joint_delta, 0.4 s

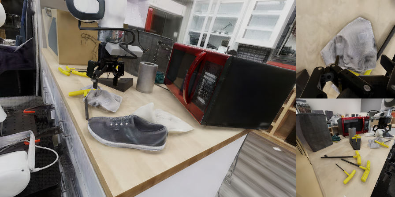R joints -43 -15 29 -155 11 141 -125, 384 -107 76, 0 0 -100, -98 -18 0, 87. Camera 136 -652 294, 62 69 -37, 78 -59 19

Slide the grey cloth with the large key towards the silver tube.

R491550508479473571522501
